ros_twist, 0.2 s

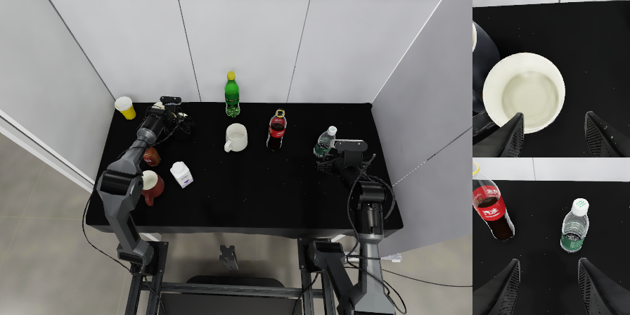R 247 -317 286, 79 0 -62, 0 -100 -1, 45. L 490 196 125, 51 -12 -85, -13 -99 7, 48. Camera -120 -35 977, 47 2 -88, -1 -100 -2

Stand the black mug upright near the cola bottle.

right_twist: {linear: {x: 0.000, y: 0.000, z: 0.000}, angular: {x: 0.00, y: 0.00, z: 0.00}}
right_gripper: {position: 0.046}
left_twist: {linear: {x: 0.037, y: -0.015, z: -0.048}, angular: {x: 0.00, y: 0.00, z: 0.00}}
left_gripper: {position: 0.048}
